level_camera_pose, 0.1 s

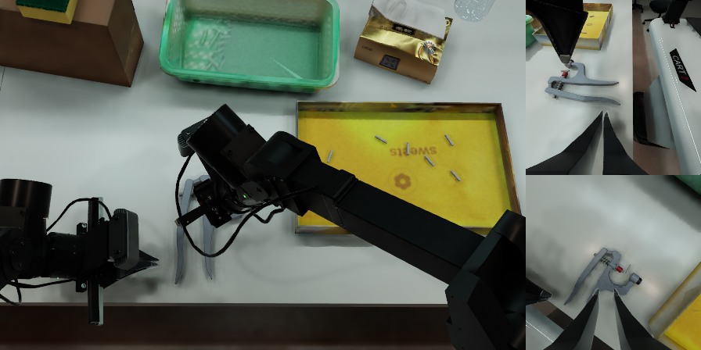R -45 784 294, -30 93 21, 82 14 55, 19. L -142 811 211, 82 57 8, 10 1 -100, 0. Camera 850, 2 92 39, 100 -2 0
R489696324470593521582514555019 L464703303582557508510501400000

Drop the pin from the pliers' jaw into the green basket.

R491697329493599512596503527012 L464703303582557508509501400000
